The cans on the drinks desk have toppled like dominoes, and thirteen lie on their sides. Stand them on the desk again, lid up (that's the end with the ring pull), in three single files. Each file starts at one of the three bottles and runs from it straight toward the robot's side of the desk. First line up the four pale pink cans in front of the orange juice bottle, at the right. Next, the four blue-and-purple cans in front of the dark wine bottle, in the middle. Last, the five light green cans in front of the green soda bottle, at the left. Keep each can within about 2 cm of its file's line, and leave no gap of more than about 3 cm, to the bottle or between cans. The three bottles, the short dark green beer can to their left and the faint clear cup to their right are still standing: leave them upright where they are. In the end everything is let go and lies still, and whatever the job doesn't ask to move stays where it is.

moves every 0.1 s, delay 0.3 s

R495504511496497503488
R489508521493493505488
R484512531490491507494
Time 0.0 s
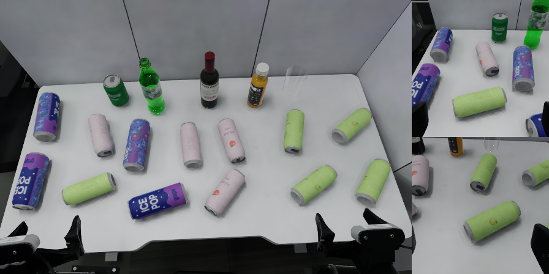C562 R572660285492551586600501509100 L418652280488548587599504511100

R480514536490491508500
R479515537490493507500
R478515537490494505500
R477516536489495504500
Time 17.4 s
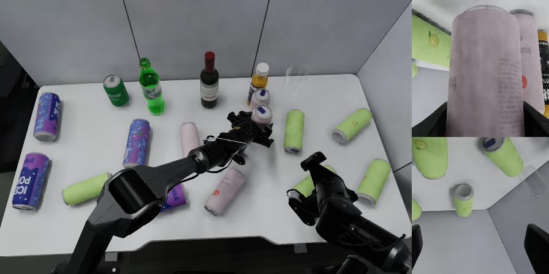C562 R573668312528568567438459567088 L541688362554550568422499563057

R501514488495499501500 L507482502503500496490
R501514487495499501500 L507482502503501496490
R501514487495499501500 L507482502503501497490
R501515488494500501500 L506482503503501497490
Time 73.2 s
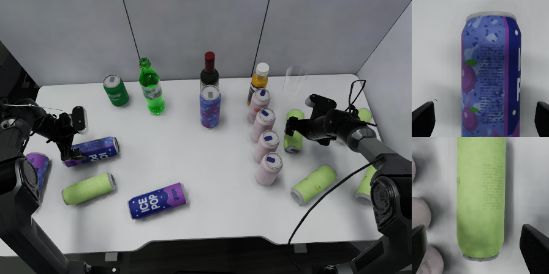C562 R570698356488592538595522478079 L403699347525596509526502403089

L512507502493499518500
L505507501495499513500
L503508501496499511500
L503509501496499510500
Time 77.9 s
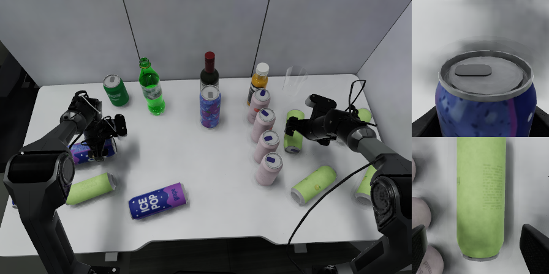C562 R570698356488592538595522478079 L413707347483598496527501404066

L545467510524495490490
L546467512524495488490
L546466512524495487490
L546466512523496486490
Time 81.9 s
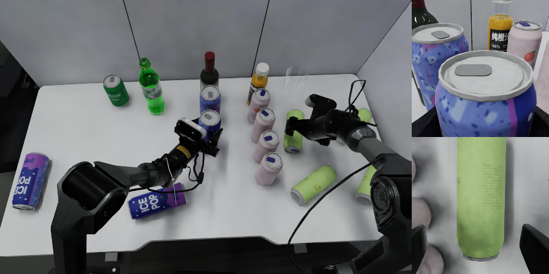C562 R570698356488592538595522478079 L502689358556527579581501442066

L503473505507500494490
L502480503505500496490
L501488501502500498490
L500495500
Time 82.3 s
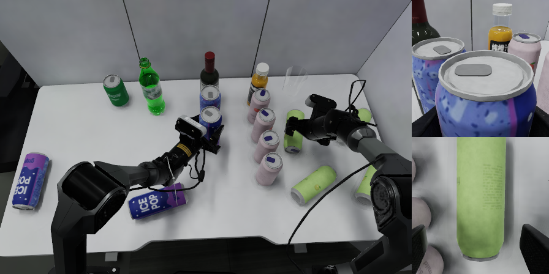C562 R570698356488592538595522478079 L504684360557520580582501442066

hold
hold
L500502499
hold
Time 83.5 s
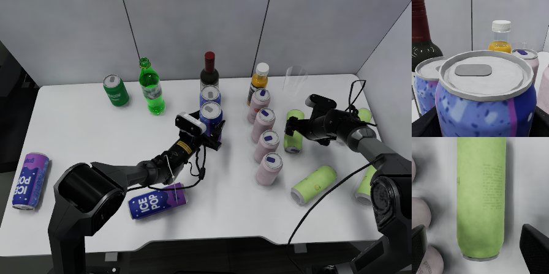C562 R570698356488592538595522478079 L504681361557517580582500442066

L501506500
L501511501
L501516501
L502521502
L502520502
L502517502500500500490
L502512503
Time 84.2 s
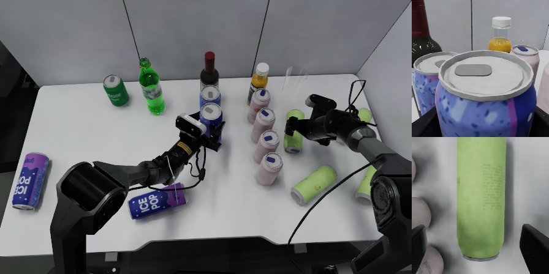C562 R570698356488592538595522478079 L504683361557518580582500442066

L502508503
L502506503
L502505502
L501505502501500500490
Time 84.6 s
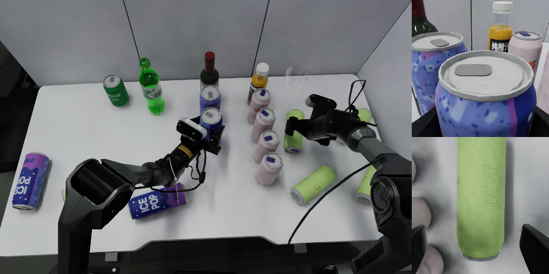C562 R570698356488592538595522478079 L504689361557520580582500442066

L501506501
L501507501500500500522
L501507501500500501522
L498506498499500501517
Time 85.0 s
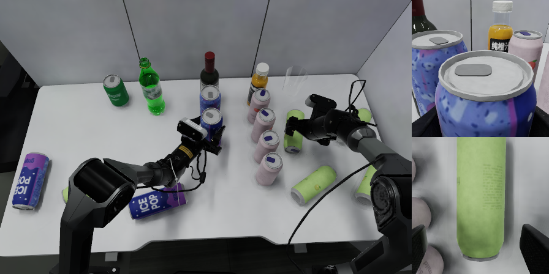C562 R570698356488592538595522478079 L504689361557519580582500442066

L494517492495500504500
L490520486493500506500
L488521482492500507500
L484516476491501507500
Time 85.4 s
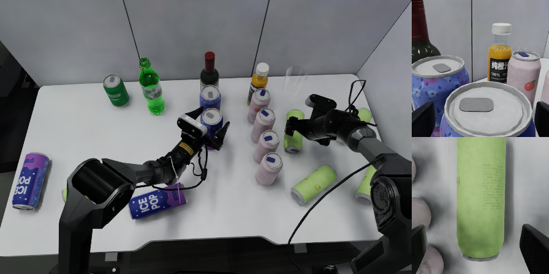C562 R570698356488592538595522478079 L505682362557510581582500442088

L480512473491502507500
L475519468490506510500
L472529465489510513500
L469539464487511516500
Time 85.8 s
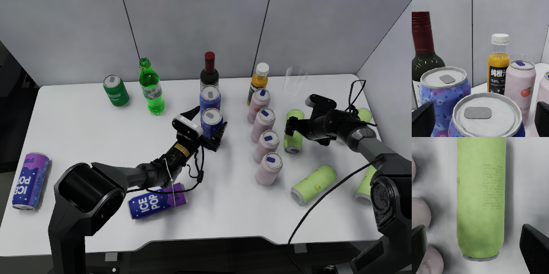C562 R570698356488592538595522478079 L502675357558508581581501442088

L469544462487512517500
L469545461487511517500
L469545461487511517500
L469544461488510517500
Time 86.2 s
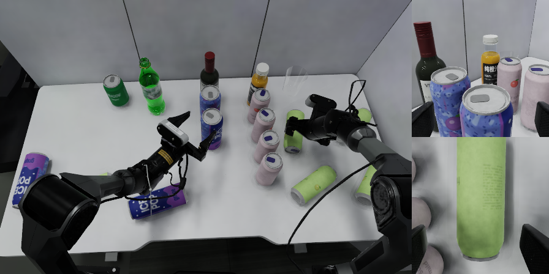C562 R570698356488592538595522478079 L493673348566514574574505433088

L469544460488510518500
L469543459488510518500
L468542459488510518500
L468541458489509517500
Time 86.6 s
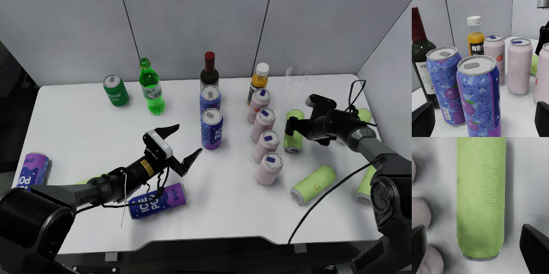C562 R570698356488592538595522478079 L485677337572524565564512424088

L468541458489508517500
L468540458489507517500
L468539458489507518500
L467538458490506518500
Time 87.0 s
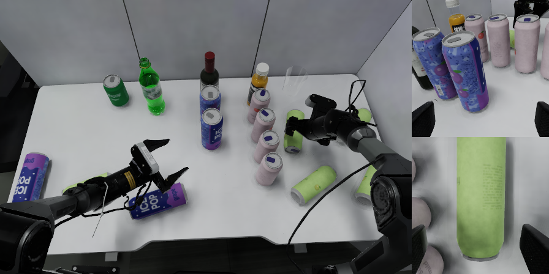C562 R570698356488592538595522478079 L477680326576534555553518417088

L467538458490505518500
L468538461490503517500
L470536466490502516500
L473534472491501514500
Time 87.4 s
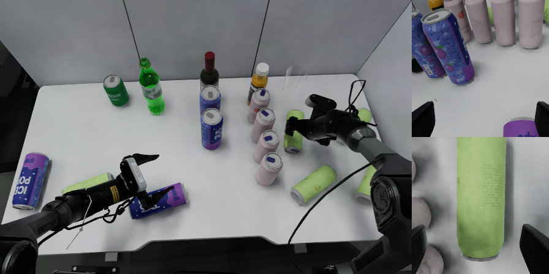C562 R570698356488592538595522478079 L468684315575545548542523412088

L480529479491499511500
L483528483491498510500
L483527485491497509500
L483527485492497509500
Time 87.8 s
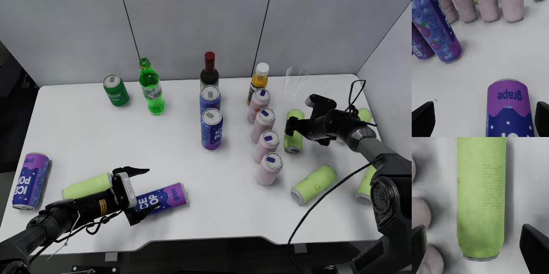C562 R570698356488592538595522478079 L462687308572554544535527410088

L484527486492497509500
L485526486492497508500
L485525487492497508500
L485525487492497508500
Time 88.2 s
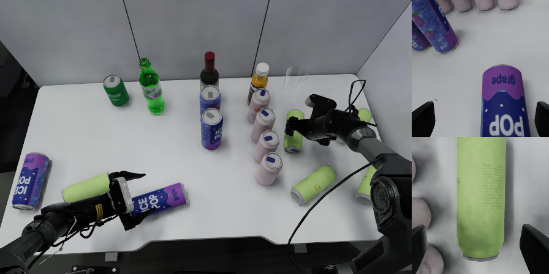C562 R570698356488592538595522478079 L459689305569558543533528410088

L486524487492497508500
L488523489492497506500
L490521490492497505500
L492520491493496504500
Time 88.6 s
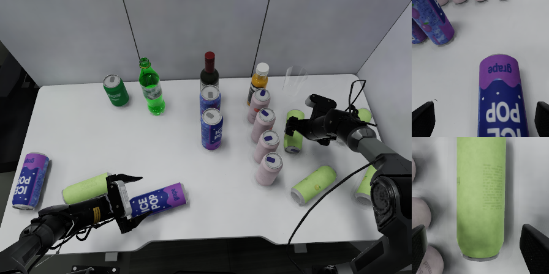C562 R570698356488592538595522478079 L457690304567561543531529410088

L493520491493496504500
L494519492493496503500
L493519493493496503500
L494516495494497503500
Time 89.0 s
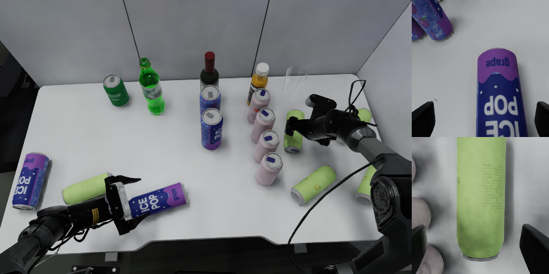C562 R570698356488592538595522478079 L456691303566562542530529409088

L496511497496498502500
L498506498497499501500
L500502499
hold
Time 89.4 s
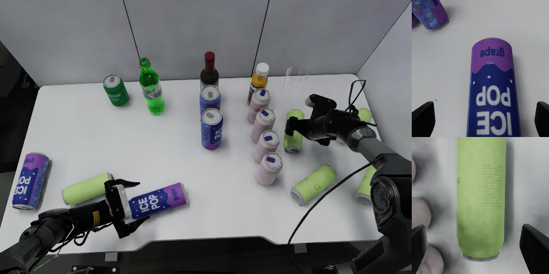C562 R570698356488592538595522478079 L455695302563566541532526409088

hold
hold
L506507503500501498500
L513514507500501497500
L514523508500501499500
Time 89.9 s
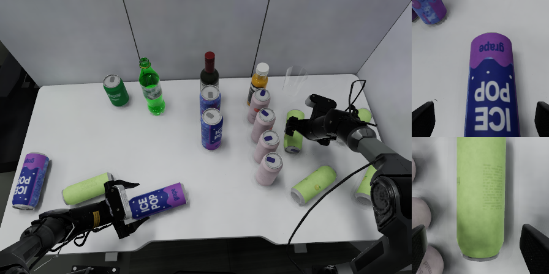C562 R570698356488592538595522478079 L454696302563567541533525409088

L512529508499501502500
L509529506499501503500
L507525504499501503500
L505518504
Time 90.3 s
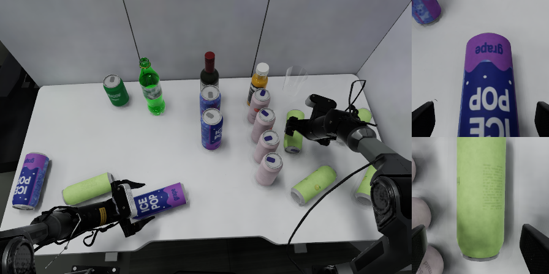C562 R570698356488592538595522478079 L458701303565566538533521408088

L505513504501501502500
L504509504
L505506504502501501500
L504502504502501500462
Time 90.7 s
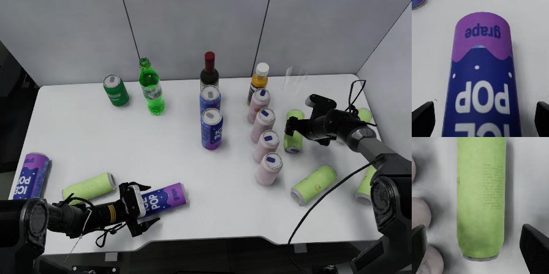C562 R570698356488592538595522478079 L460710304563569535532519407088

L504498504502501500462
L503497504502501499475
L502496503502501500484
L502496502501501500484
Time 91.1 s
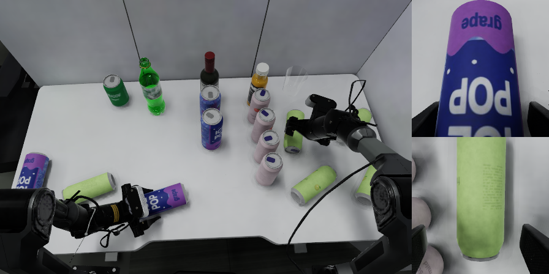C562 R570698356488592538595522478079 L460712304561571536532519407067

L503497501501501499484
L502497502
L502497502
L503490502503502499490
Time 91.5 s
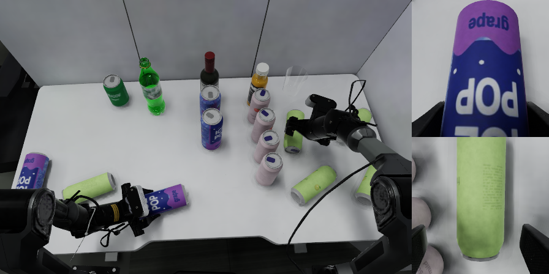C562 R570698356488592538595522478079 L460713304561571536532519407067

L503484503503501499490
L503474503504501498490
L505464505506500496490
L509462509512503500490
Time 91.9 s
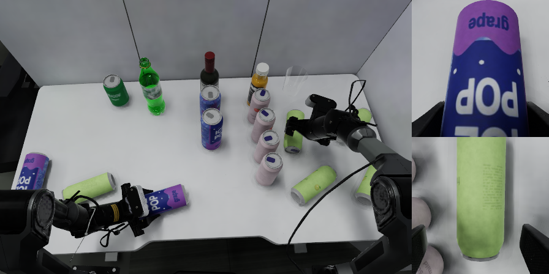C562 R570698356488592538595522478079 L459712304560572535532519407067

L511465512517506504490
L515469517520509508490
L518470521521510509490
L521469526522511510490
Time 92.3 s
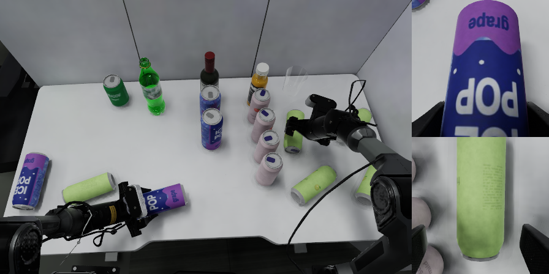C562 R570698356488592538595522478079 L460705303558573538527526407067

L523469528522512510490
L526469528521512511490
L527469527520512511490
L527470527518511512490
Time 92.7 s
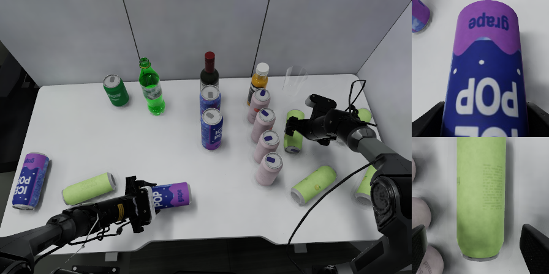C562 R570698356488592538595522478079 L464701308551575543508545411067

L527470526517511513490
L527470525517511514490
L527472523516511515490
L526474521514511516490
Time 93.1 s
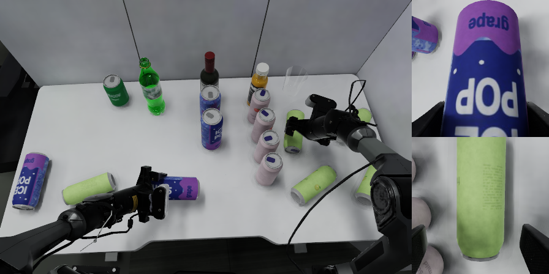C562 R570698356488592538595522478079 L469697313544576547489557418067

L526473520513511517490
L526472519512511517490
L526472518510510517490
L527472517511511517490
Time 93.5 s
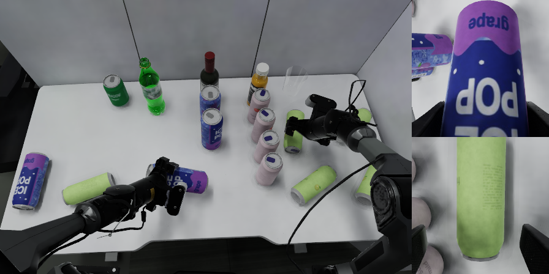C562 R570698356488592538595522478079 L476692320533578554463563432067

L527471517511511518490
L528472516510511517490
L528472517510511518490
L528473516509511518490
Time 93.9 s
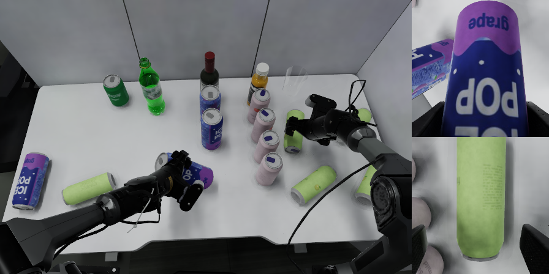C562 R570698356488592538595522478079 L481688323522580556443557440067

L528474516509511518490
L527476515509511519490
L526478515509511519490
L525481515509511520490
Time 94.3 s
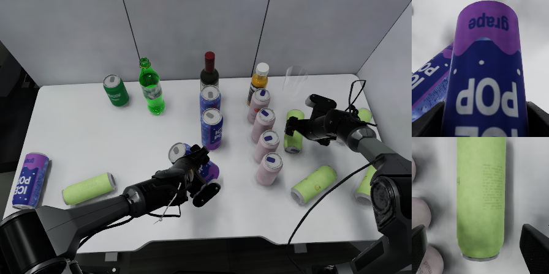C562 R570698356488592538595522478079 L489684328508580560422543454067

L523483516509511521490
L519485517509511521490
L516486516509510522490
L511488517508508519490
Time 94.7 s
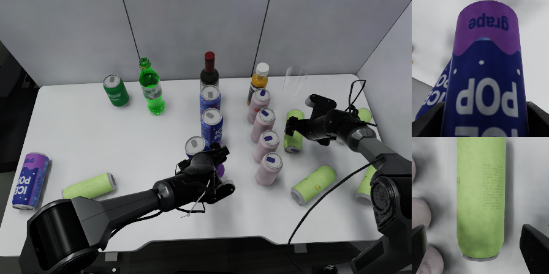C562 R570698356488592538595522478079 L496683331499578562411527464067

L507489517507507516490
L504488515506505512490
L503487513506503507490
L502487511506502503490
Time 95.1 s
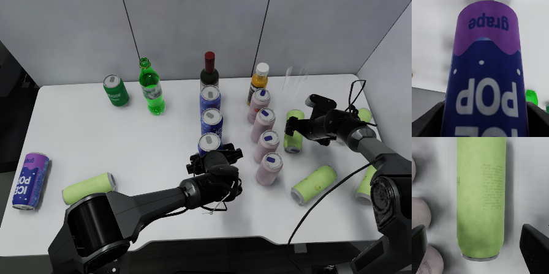C562 R570698356488592538595522478079 L501686335486574566403505475067

L502487510505501500490
L502487510505501499490
L502489511505501499490
L502488511505501499490
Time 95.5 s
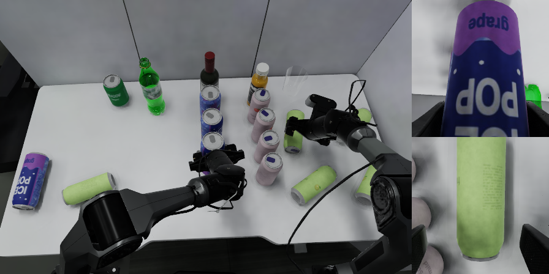C562 R570698356488592538595522478079 L501688336483573567403498477067

L502486510504501498490
L501484509504500498490
L501483508504500498490
L501482508504500498490
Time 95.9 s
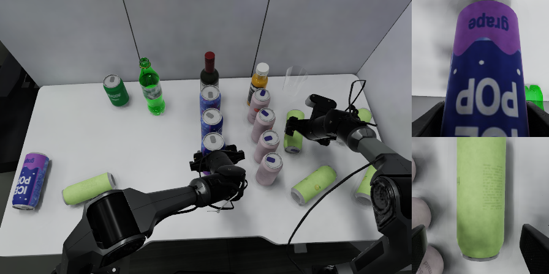C562 R570698356488592538595522478079 L502690337483572567403497478067

L501482508504500498490
L501483507504500498490
L501485506504500499490
L500489503
L499493501
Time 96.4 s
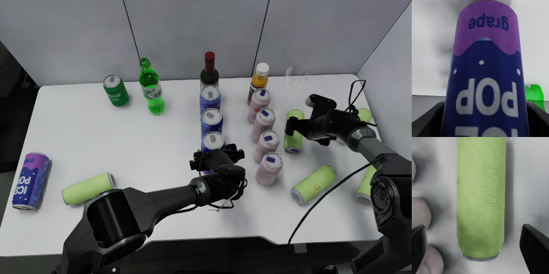C562 R570698356488592538595522478079 L502689338483571568403498478067

L499497500
hold
hold
hold
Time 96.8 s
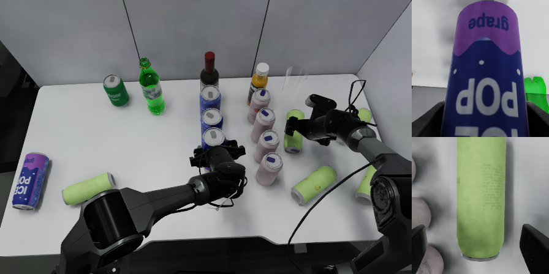C562 R570698356488592538595522478079 L502686339484570570403499478067

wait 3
L500506500
L500511500
L500516500
L500521501499501501490
L500524500
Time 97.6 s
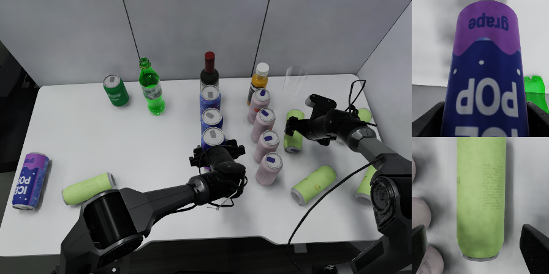C562 R570698356488592538595522478079 L502686340483570570403500477067

L500523500498502501490
L499519501
L498516501
L498514501
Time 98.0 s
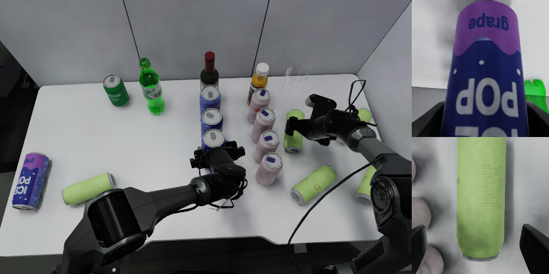C562 R570698356488592538595522478079 L502690340483569570403500477067

L498514501
L498514500
L497513500
L497512500498500502522
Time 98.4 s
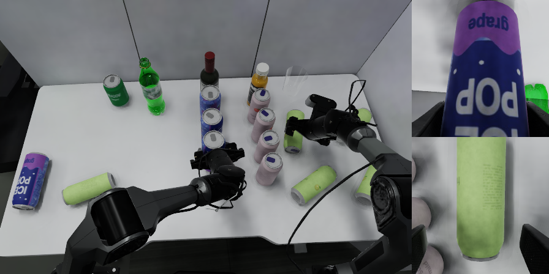C562 R570698356488592538595522478080 L502692340484569570403500477067

L497511499498500502522
L498507497498500501516
L496506493497500502500
L497501489496500502500
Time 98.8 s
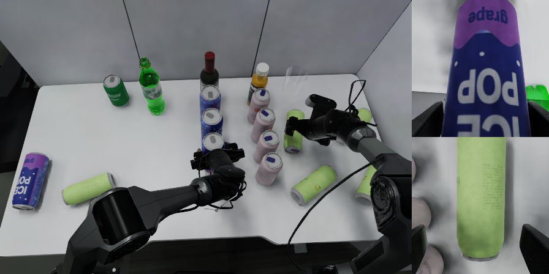C562 R570698356488592538595522478080 L503692340485569571403501478079

L498497485496500503500
L501490480496500502500
L502485476495500502500
L501490479494503496500
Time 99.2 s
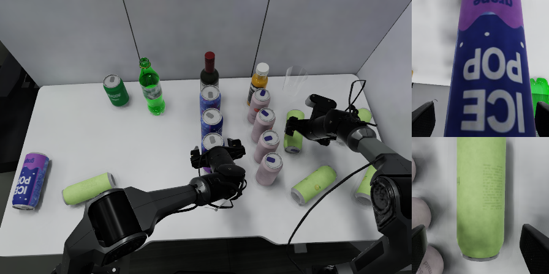C562 R570698356488592538595522478080 L503688341485568572403502478087

L500498482493507490500
L499504485493509484508
L499508485492511480508
L497505485492509478505
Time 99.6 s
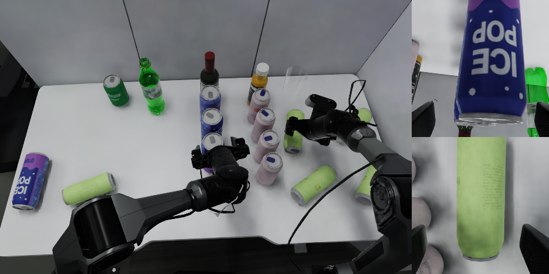C562 R570698356488592538595522478080 L504677336488568573402506479087

L495501483492508477500
L492497482493507476500
L490495481493507475500
L487493480493505475500
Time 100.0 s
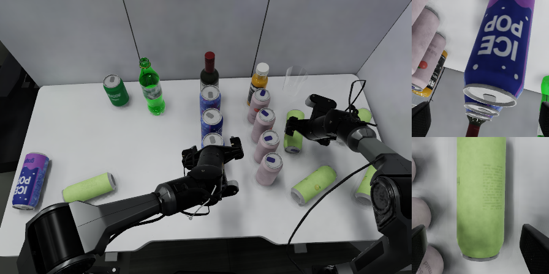C562 R570698356488592538595522478080 L503671333511569572404527489095

L484491480493504475500
L480491480493502475500
L476492481493501474500
L472496483493499475500
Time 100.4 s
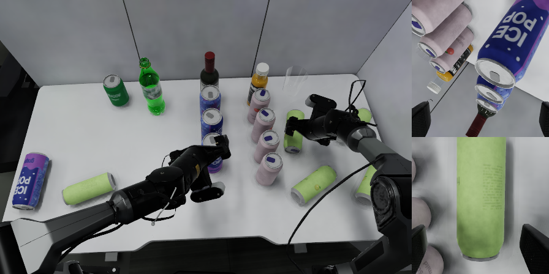C562 R570698356488592538595522478080 L498661328537561570417555496095

L469498484493497475500
L466503487492494476500
L464506490491492477500
L463511493491490479500
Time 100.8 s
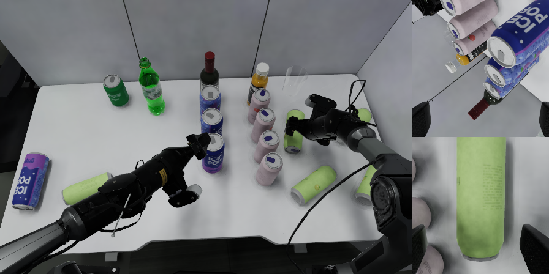C562 R570698356488592538595522478080 L487654324551549570434575495095

L462514495491489480500
L462519497490488481500
L462521498490488482500
L463525498490488483500
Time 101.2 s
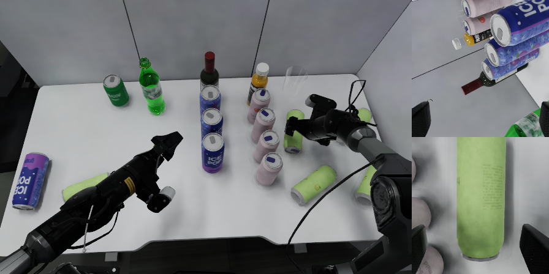C562 R570698356488592538595522478080 L475652322553540575452587487095

L464527498489487483500
L465528499489486483500
L465529500489485483500
L465530500489484483500
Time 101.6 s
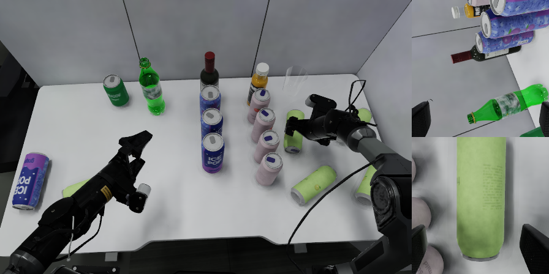C562 R570698356488592538595522478080 L459655323545535582472593476095

L464530500489483482500
L464530501489482480500
L464530501489482479500
L465531501489482479500
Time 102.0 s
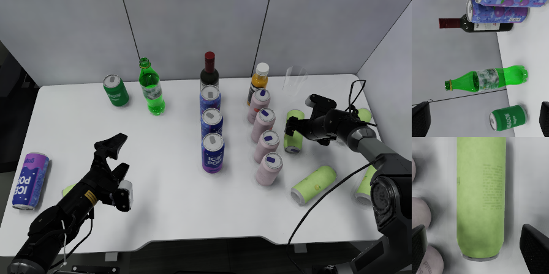C562 R570698356488592538595522478080 L447660323535535587487594467095

L465532500488482478500
L465533499488482477500
L465533498489482476500
L466532496490483476500
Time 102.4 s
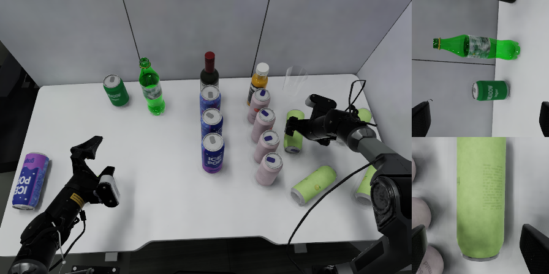C562 R570698356488592538595522478080 L432666324520536591511591461095

L466531495490483476500
L466530493491483475500
L466529492492483474500
L466527491494483474500
